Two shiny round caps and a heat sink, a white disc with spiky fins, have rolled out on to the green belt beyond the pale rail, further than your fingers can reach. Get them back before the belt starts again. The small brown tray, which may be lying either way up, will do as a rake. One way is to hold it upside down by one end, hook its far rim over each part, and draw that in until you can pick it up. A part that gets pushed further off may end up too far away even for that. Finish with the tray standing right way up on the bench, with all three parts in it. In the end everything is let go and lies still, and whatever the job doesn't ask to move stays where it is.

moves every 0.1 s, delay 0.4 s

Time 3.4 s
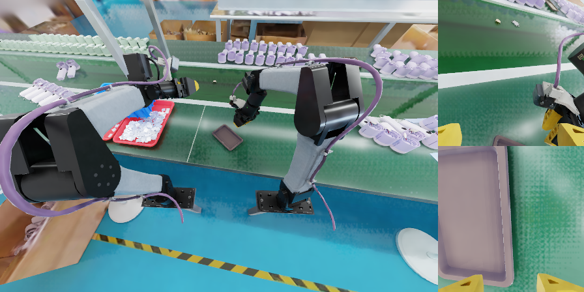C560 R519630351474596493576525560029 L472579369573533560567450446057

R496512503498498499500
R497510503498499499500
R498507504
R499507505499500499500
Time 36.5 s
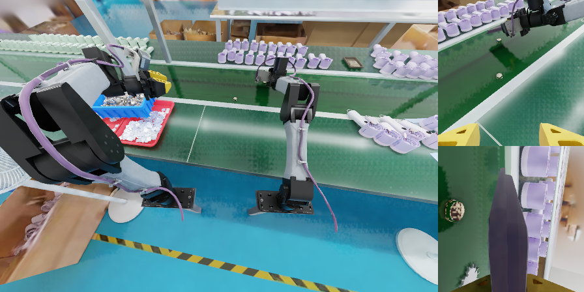C560 R577622453512537592505407537013 L450570364581525553555502416033

R499503499
R499502500
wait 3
R498504499
R497507499498499500490
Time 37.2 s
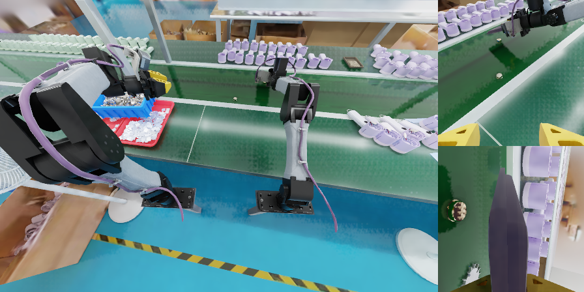C560 R577623453512538592505407537013 L450570364581525553555502416033

R495514499497499501490
R494519499496499501490
R494521499496499500490
R495520500497499500490
R496515500
R496510500498499500490
R495505495
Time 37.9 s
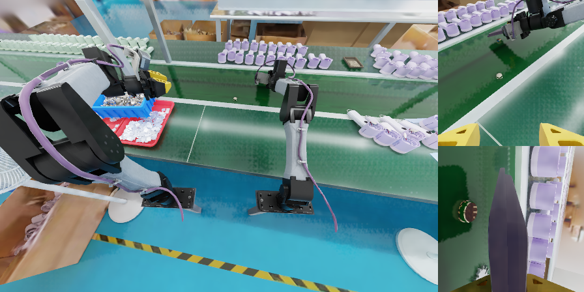C560 R577628452512540591506408540013 L450570364581525553555502416033

R494504489497499501490
R493503480495499501490
R493500471491499501490
R492497462488499502490
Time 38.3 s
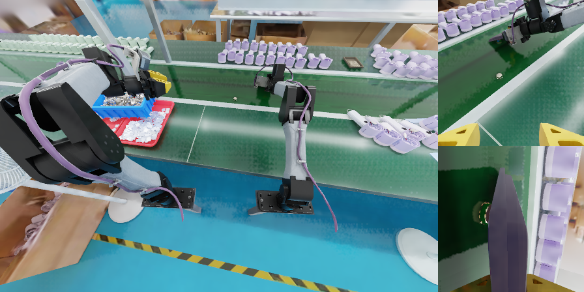C560 R577632452512541590506409541013 L450570364581525553555502416033

R491496458488500502490
R490496452488500502490
R490496448488500502490
R489497444488499502490
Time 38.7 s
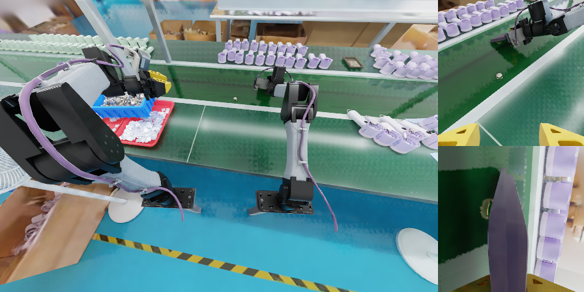C560 R576632447512542590506409541013 L450570364581525553555502416033

R488497443489499502490
R488498442489499502490
R488498442489499502490
R487498441488499502490
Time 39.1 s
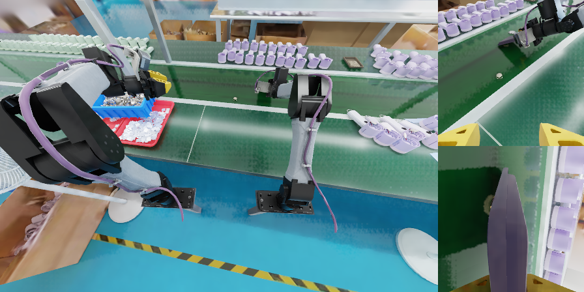C560 R575631432512548587507412548013 L450570364581525553555502416033

R487498441488499502490
R487498444489499502490
R487498448489499501490
R489497461491499501490
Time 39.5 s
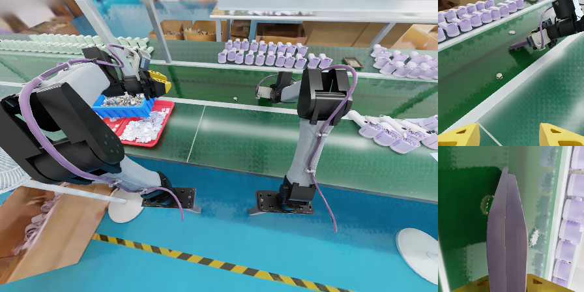C560 R573629414512554583508416554013 L450570364581525553555502416033

R491495471492500501490
R493484482494500501490
R494473487496500501490
R499462498499500501490
